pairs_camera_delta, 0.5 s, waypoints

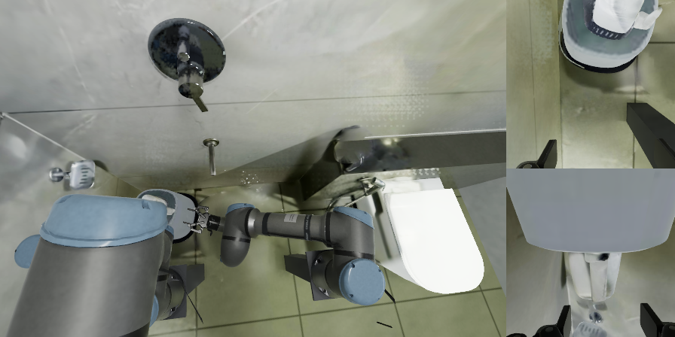R -342 243 1085, -93 -30 -22, -21 91 -36, 65. L -519 298 774, -6 35 93, 99 -8 9, 87. Camera 1457, 6 -35 -94

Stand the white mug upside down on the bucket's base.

R: position x=+6 y=+1 z=-3 rotation rx=+0.1 ry=-0.2 rz=+0.1 grip=-1 | L: position x=+0 y=+0 z=+0 grip=+1
